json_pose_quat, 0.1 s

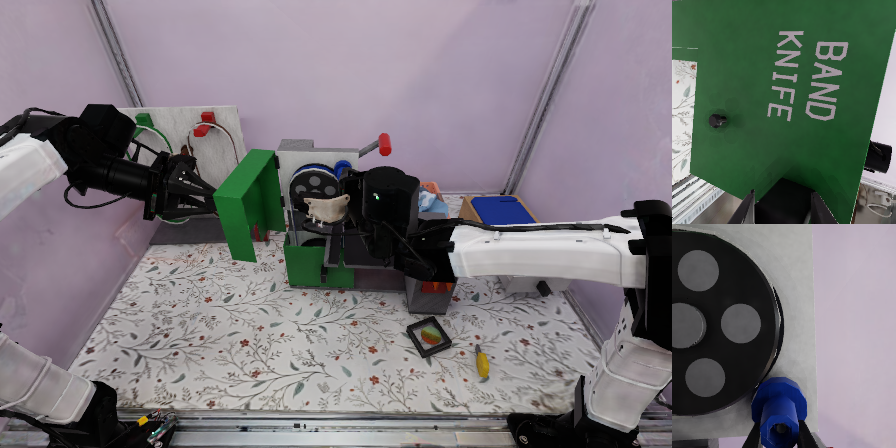R 346 -12 327, 96 28 0, 0 1 100, 20. L 277 229 326, 12 -90 -43, 7 -42 90, 35. Camera -174 6 647, 77 1 -64, 0 -100 -1
{"right": {"position": [0.346, -0.012, 0.327], "rotation": [0.429, 0.422, 0.567, 0.562], "gripper": 0.020}, "left": {"position": [0.277, 0.229, 0.326], "rotation": [0.535, 0.842, 0.062, 0.034], "gripper": 0.035}}

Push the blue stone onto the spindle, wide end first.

{"right": {"position": [0.345, -0.011, 0.326], "gripper": 0.050}, "left": {"gripper": 0.030}}
